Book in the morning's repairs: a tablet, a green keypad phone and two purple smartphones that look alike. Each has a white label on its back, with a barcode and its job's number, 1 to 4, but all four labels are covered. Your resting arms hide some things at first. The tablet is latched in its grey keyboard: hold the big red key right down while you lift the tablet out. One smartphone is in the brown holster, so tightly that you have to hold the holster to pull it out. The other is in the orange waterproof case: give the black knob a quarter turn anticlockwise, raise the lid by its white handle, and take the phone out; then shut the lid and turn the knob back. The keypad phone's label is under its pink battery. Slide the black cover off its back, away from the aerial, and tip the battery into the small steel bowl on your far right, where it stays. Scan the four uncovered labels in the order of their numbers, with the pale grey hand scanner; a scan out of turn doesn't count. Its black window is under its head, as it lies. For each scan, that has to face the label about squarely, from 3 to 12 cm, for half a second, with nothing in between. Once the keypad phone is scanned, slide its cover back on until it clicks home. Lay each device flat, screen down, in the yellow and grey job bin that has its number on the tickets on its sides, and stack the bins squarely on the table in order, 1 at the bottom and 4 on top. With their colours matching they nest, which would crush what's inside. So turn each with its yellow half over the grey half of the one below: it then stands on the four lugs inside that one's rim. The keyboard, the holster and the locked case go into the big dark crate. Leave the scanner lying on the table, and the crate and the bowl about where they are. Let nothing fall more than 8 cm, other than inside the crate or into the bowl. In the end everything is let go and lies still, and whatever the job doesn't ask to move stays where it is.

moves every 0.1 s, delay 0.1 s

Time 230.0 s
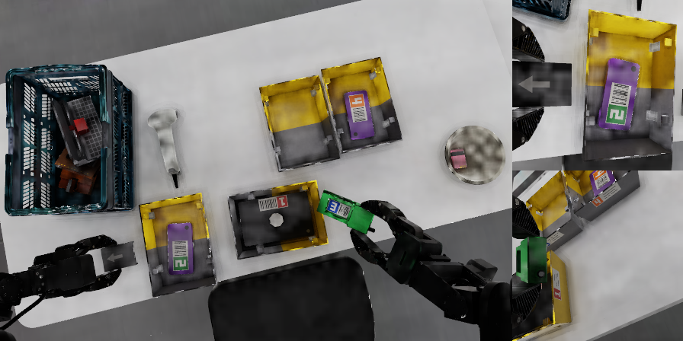C583 R548683248460581543475535410050e643588213 L422702226536593509523500403052e413602146

R464501490497495503490 L528490506505506495490
R462501490496495503490 L530495506505507495490
R476500495498496502490 L520496505503504496490
R476499496499496502490 L523496506503504496490
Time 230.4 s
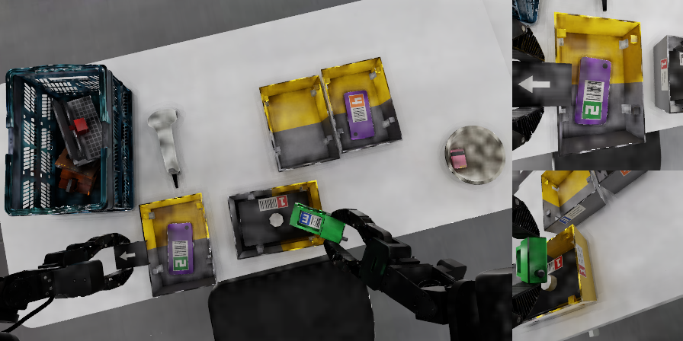C583 R535684243454581536480530407050e636595217 L431697228542590511516504401052e412602144

R470501491497496502490 L531495507504506496490
R462501487496494503490 L539495508505507495490
R476499494498496502490 L525497505503505496490
R477500495499497502490 L525494505503505496490
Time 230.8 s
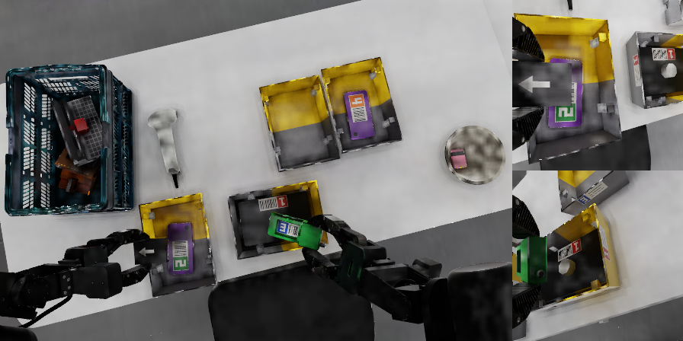C583 R524684239450581530485526405050e629599220 L442696231547587512509509401052e414604145

R470502491497495503490 L529489508504505496490
R466501489496494503490 L535487509505506495490
R479500495498497502490 L523491506503504497490
R483500496499498501490e489509501 L518492505502504498490
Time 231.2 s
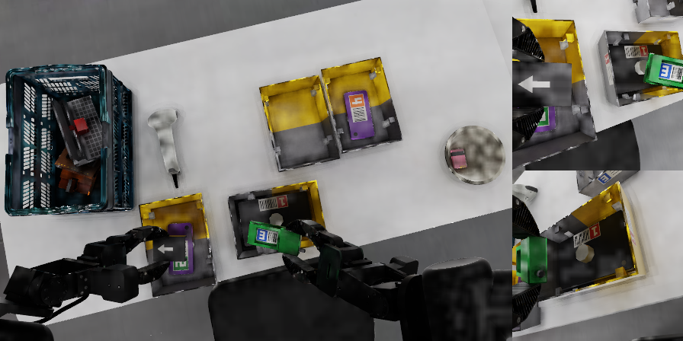C583 R513685236446581524490522403050e623603223 L452693232553584512503513401052e415605145

R483501495499497501490 L517491506503504497490
R481500494498497502490 L518491506503503497490
R485500495498498502490 L514493505502502498490
R488499497 L513494504502502498490
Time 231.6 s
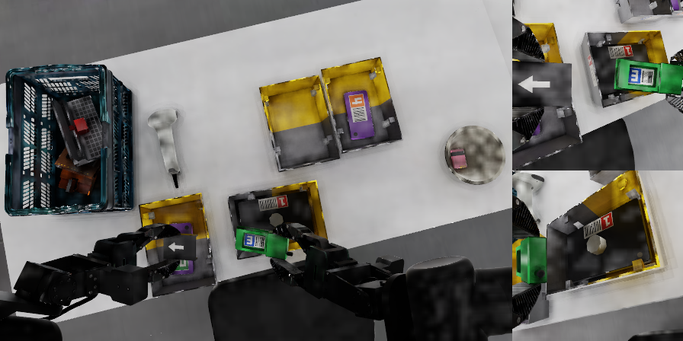C583 R507685234444580520493519402050e619605223 L458690234556582512499516401052e416606146

R490500497500498501490 L510495503
R491500498 L509495503501502499490
R492500498499499500490 L509495503
R492499497 L509495504501502498490
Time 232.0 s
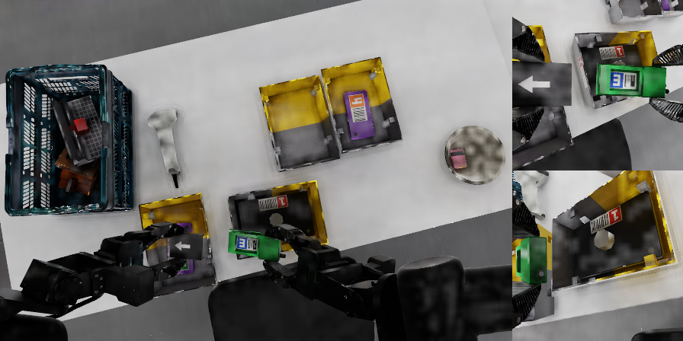C583 R504686233443580518495519402050e616606224 L462689234557581512497517401052e416607146

R491499499499499501490 L509495504502502498490
R494499500 L505497503
R497499501 L503498502
L502499501
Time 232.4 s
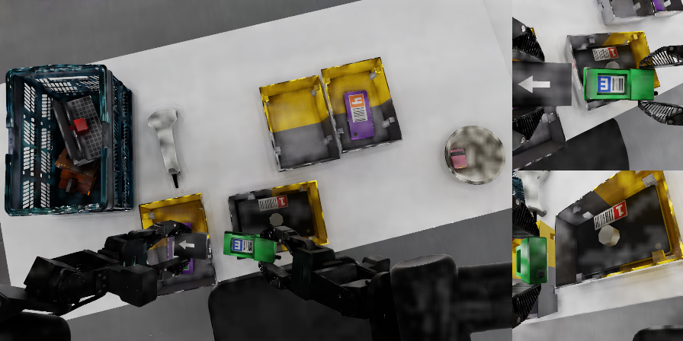C583 R502686232442580517495517402050e614607224 L464688235558580512496518402052e416607147

L502499501
L502499501
L502499501
L501499501
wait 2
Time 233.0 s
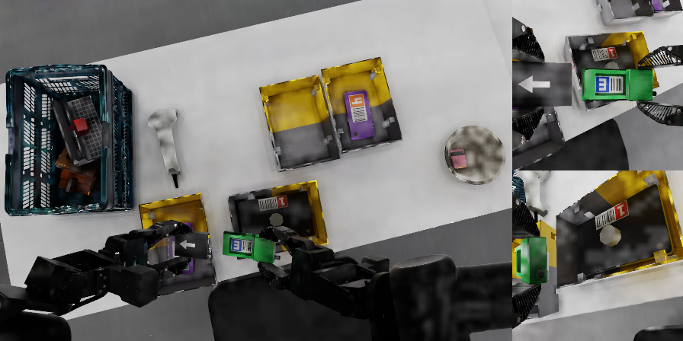C583 R501685232442580517495517402050e614607224 L464688235558580512495518402052e417608147

hold
L506506502500500498490
L512511504500500496490
L509510502
L504503501
L504499500
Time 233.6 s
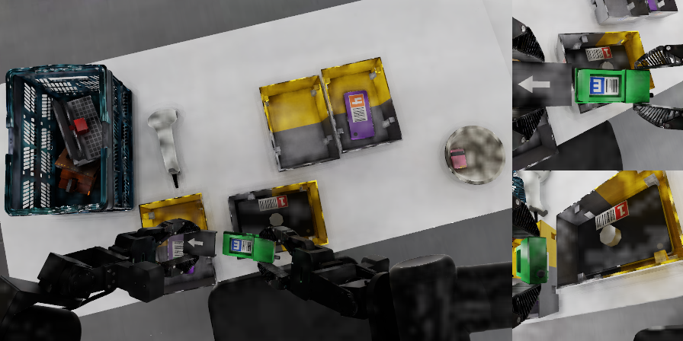C583 R501685232442580517495517402050e614607224 L468691236561578512496518402052e419610148

L508498500
L510499498
L507500498
L506500498
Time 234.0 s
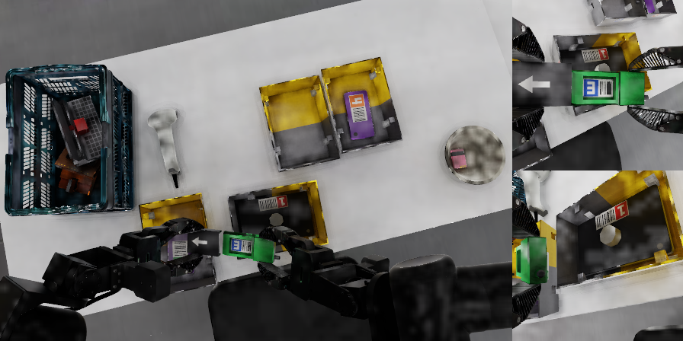C583 R501685232442580517495517402050e614607224 L470690236561578513496519402052e419611148

L506501499
L507500499
L507501498
L507501498
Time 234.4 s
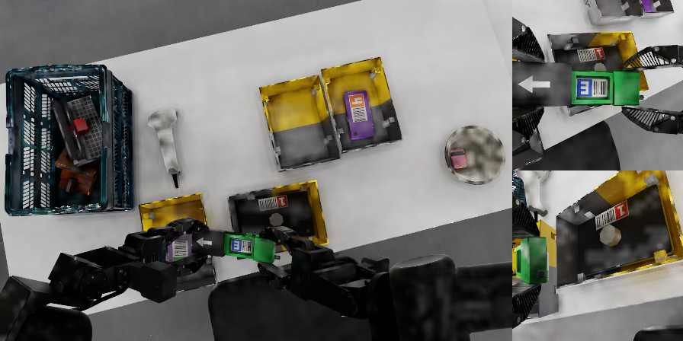C583 R501685232442580517496517402050e614607224 L473690236561578513496519402052e420611148

L507501498
L504501498
L502502499
L501502499
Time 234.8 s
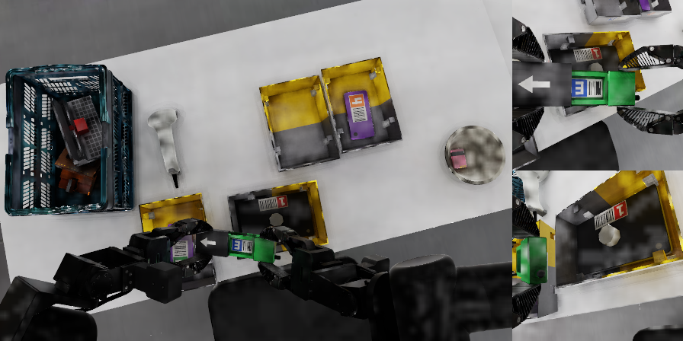C583 R502686232442580517496517402050e614607224 L474690236561578513496519402052e420611148

L500502498
L500501498
L500501499
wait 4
L503500499
L506498498
L509497498
L510497499
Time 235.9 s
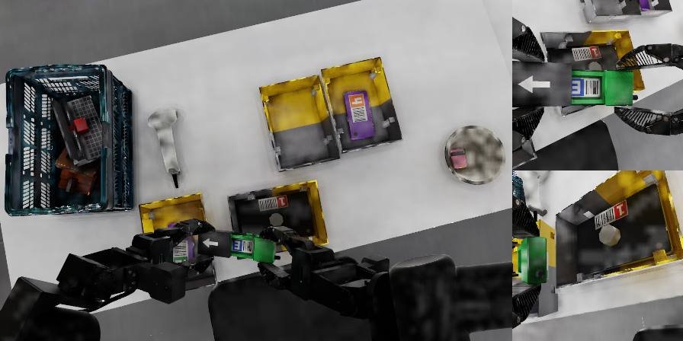C583 R501686232442580517496517402050e614607224 L476690236561578512496518402052e420612148

L510496500500500501490
L512496499
L510496499500500501490
L509497499
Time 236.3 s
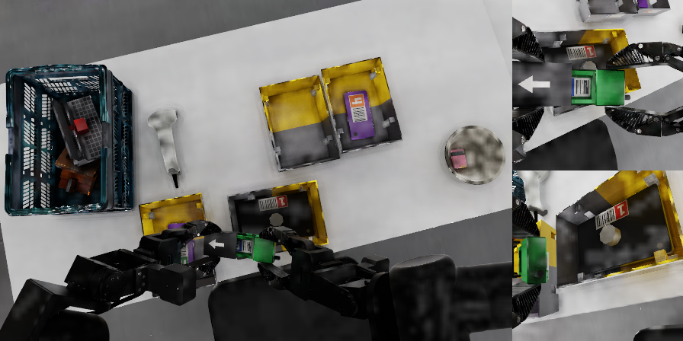C583 R501686232442580517496517402050e614607224 L479689235560579512496518402052e421612147

L511496500501500501490
L510497500
L511497499500501500490
L510497499
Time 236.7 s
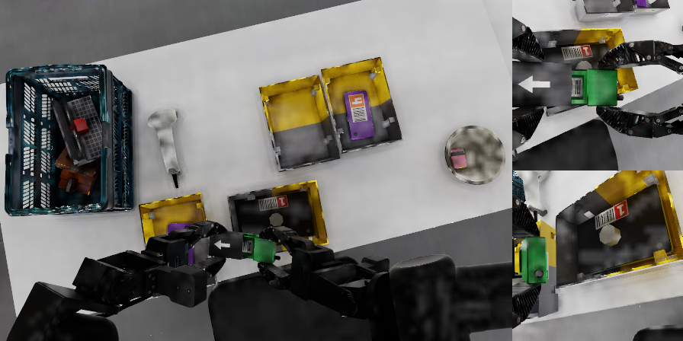C583 R501686232442580517496517402050e614607224 L482688235558580513496518402052e421612147

L509497499
L508497500
L508497500
L509497500
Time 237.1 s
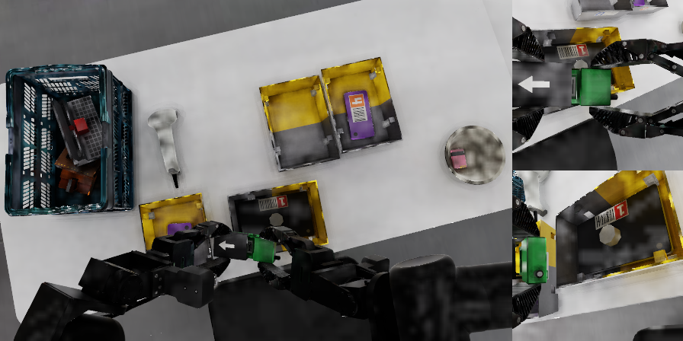C583 R501686232442580517496517402050e614607224 L484687235558581512496518402052e422613147

L508497499
L509497499
L509498499
L506498499
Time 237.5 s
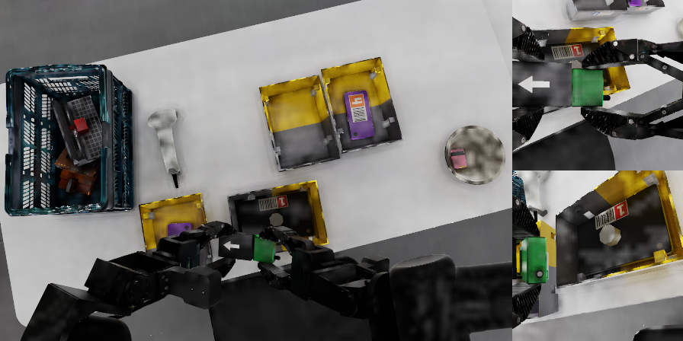C583 R501686232442580517496517402050e614607224 L487687235558581512496518402052e422614147

L504498499
L504498499
L504498499
L504498499
L504498499
L504498499
L504498499
L501498500
L499499501
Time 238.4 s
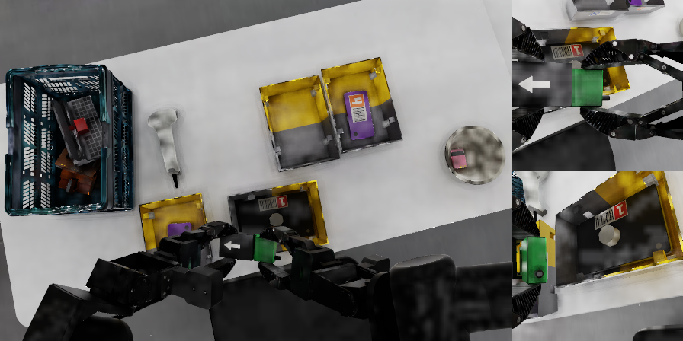C583 R502686232442580517496517402050e614607224 L487687235558581512496518402052e422614147

L496499501
L494499502
L495499502
L496499502
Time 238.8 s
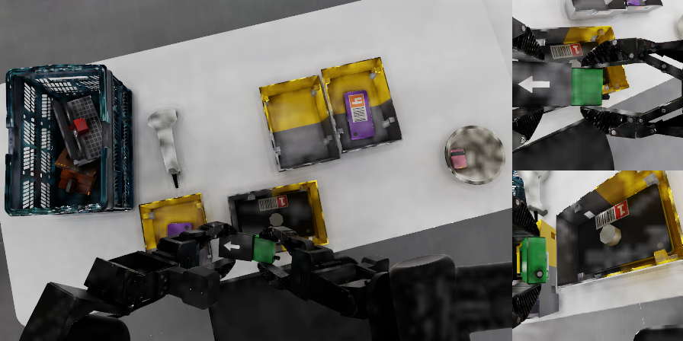C583 R501685232442580517496517402050e614607224 L487687235559580512495518402052e422614147

L496499502
L496499503
L496499503
L497499503
L498499502
L498499501
